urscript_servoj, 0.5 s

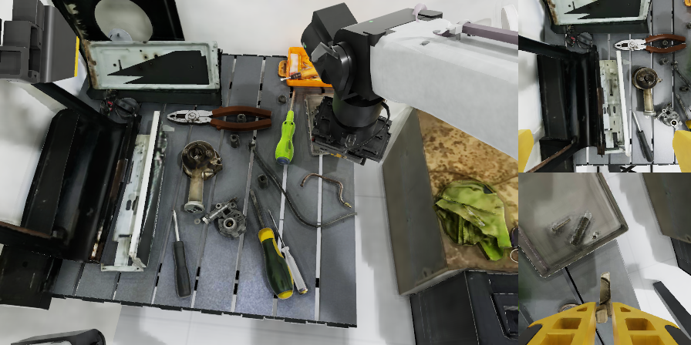R joints 27 110 79 -54 8 46, 343 -79 61, 15 -7 -99, -34 -94 2, 9. L joints 12 77 98 -85 7 11, 273 270 310, 46 -2 -89, -1 -100 2, 94. Camera 48 3 555, 45 9 -89, 10 -99 -5
servoj([0.4694, 1.9151, 1.3869, -0.9488, 0.1384, 0.8092]) # right
rq_move(231) # right
servoj([0.2146, 1.3420, 1.7163, -1.4790, 0.1194, 0.1944]) # left
rq_move(0) # left

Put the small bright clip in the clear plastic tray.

servoj([0.4425, 1.9784, 1.5481, -0.9807, 0.0779, 0.3804]) # right
rq_move(255) # right
